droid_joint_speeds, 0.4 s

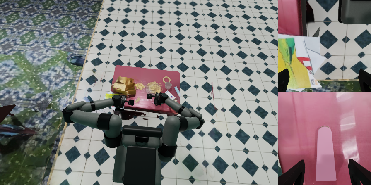R joints -32 47 -55 -115 -19 53 -63, 407 -130 26, 2 13 -99, 100 -9 0, 55. L joints -54 73 -75 -141 -8 57 -58, 305 176 129, 0 1 -100, -100 3 0, 89. Camera -152 16 1259, 47 1 -88, 6 -100 2

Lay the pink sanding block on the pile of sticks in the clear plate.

[0.02, -0.03, 0.00, 0.05, -0.02, -0.02, 0.02, 0.52, 0.00, 0.00, 0.00, 0.00, 0.00, 0.00, 0.00, 0.01]
